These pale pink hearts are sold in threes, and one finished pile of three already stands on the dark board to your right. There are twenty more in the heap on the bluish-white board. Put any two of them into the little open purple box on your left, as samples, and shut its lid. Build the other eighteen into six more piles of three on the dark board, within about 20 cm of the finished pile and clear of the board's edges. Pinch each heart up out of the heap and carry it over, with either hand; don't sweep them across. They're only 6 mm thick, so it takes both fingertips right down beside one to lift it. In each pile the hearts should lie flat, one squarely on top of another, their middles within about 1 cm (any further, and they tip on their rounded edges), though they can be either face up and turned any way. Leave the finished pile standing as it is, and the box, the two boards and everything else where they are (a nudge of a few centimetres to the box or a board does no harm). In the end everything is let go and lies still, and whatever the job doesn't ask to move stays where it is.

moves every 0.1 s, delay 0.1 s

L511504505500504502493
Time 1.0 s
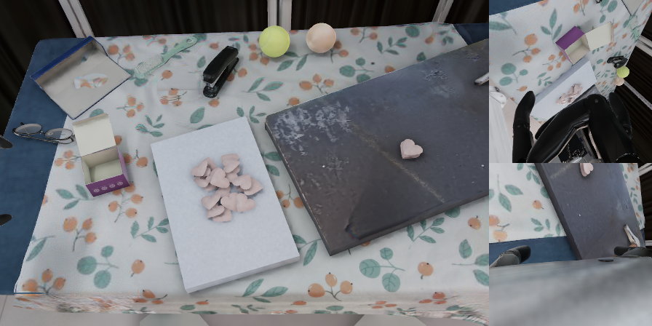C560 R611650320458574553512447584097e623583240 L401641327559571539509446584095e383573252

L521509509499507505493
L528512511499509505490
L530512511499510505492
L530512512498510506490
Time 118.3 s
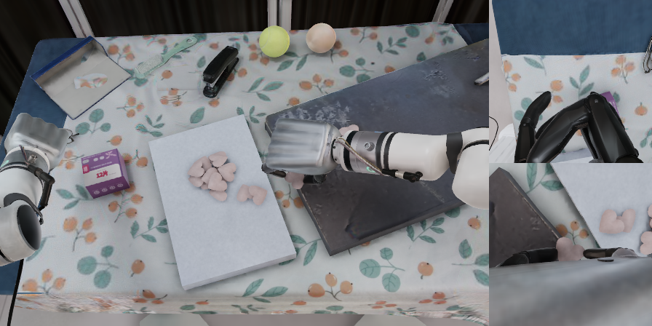C560 R511668340493599493404495529030e583571301 L404660341489599487506513599052e424555305

R535500512
R534500512501501500490
R534500512500502501490
R535500511
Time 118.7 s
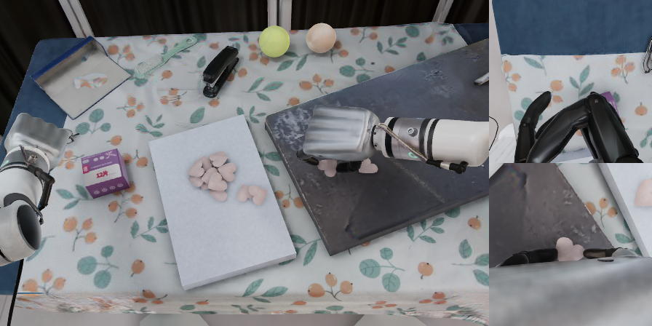C560 R525668345491599492405494531030e587570299 L404660341489599487506513599052e424555305

R532503510500501501490
R526505508
R520506505
R513509502
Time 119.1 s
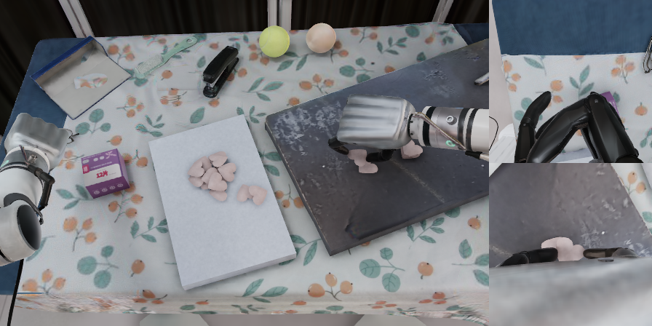C560 R537669350490599492406493533030e590573298 L404660341489599487506513599052e424555305

R509511501
R507511499
R506508500
R504506500
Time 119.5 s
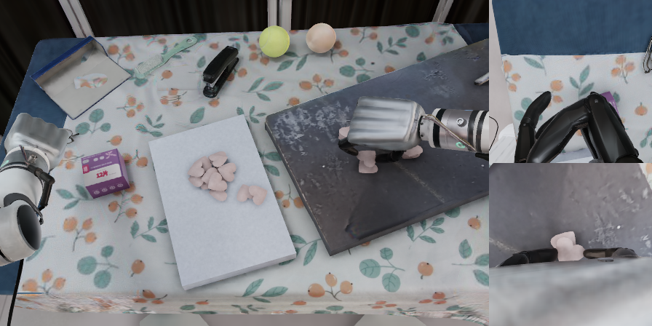C560 R541672351490599492406493533030e590577297 L404660341489599487506513599052e424555305

R502507499
R502508499
R502508498
R501505498500500500514
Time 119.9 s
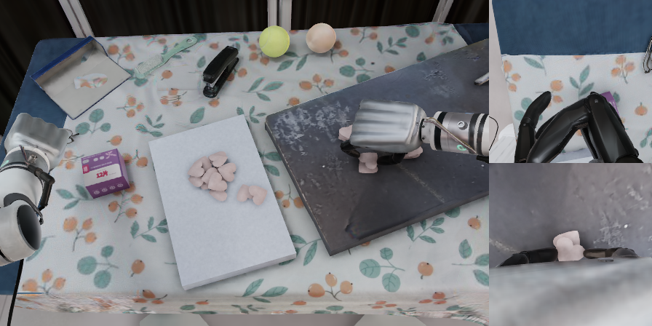C560 R542675351490599492406493533030e590580297 L404660341489599487506513599052e424555305

R500502498500500500507
hold
hold
hold
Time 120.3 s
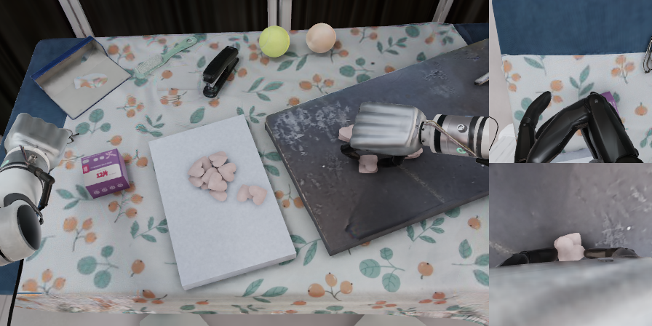C560 R542675351490599492406493532030e590581297 L404660341489599487506513599052e424555305

hold
R500499500500500500522
R500498500500500500522
R500498501500500500512
R500499501500500500505
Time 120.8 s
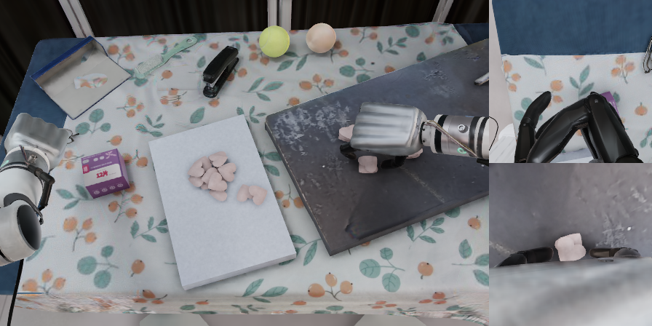C560 R542675350490599492406493533044e590580297 L404660341489599487506513599052e424555305

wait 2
R498490500
R498481500501499501500
R488477501503497502500
R478478498504495502500
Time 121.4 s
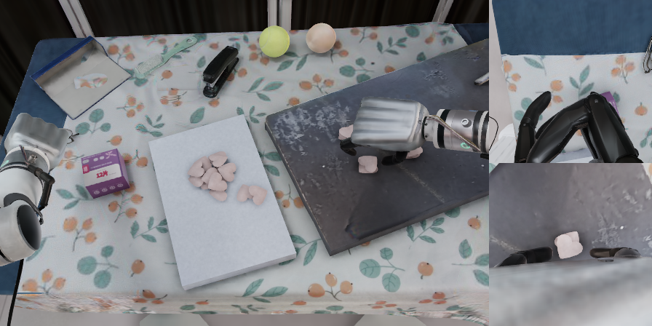C560 R541671350489599493405492531044e591576297 L404660341489599487506513599052e424555305

R469487496504495502500
R468495497504495502500
R465500494503495503500
R464501494503495503500
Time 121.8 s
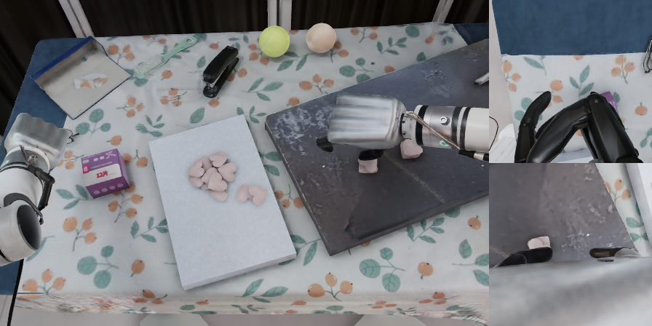C560 R530666349487599498404488523044e588574298 L404660341489599487506513599052e424555305

R464502494503495503496
R464501494503495502500
R465502493503495502500
R465501494504495503500
